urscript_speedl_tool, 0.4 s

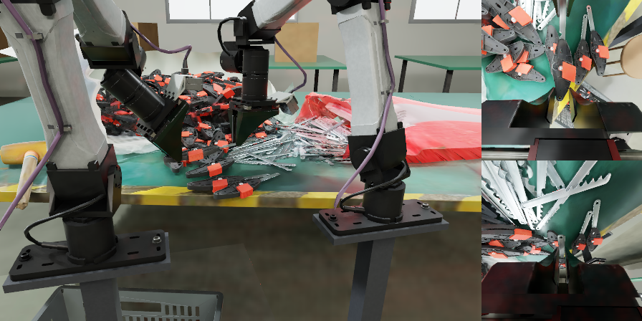R -3 241 768, -3 100 -7, 51 -4 -86, 12. L -135 244 687, 59 73 33, 53 -5 -84, 30. Camera 316, 0 36 93, 100 0 0

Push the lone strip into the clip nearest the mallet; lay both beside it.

speedl(in_tool([-0.032, -0.001, 0.000, 0.00, 0.03, 0.00]), a=5) # right
rq_move(255) # right
speedl(in_tool([-0.001, 0.000, -0.001, -0.01, 0.02, 0.00]), a=5) # left
rq_move(255) # left
